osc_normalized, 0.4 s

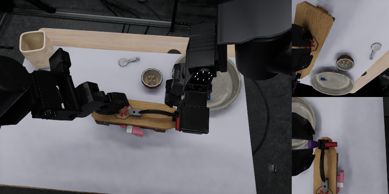R 400 -57 182, 2 0 -100, 5 100 0, 19. L 406 113 128, 26 -53 -80, 35 -73 59, 3. Camera 155 21 759, 41 3 -91, 7 -100 0

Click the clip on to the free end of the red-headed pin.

[0.002, -0.001, -0.033, 0.000, 0.000, 0.000, 1.00, 0.000, 0.000, 0.000, 0.000, 0.000, 0.000, 0.90]
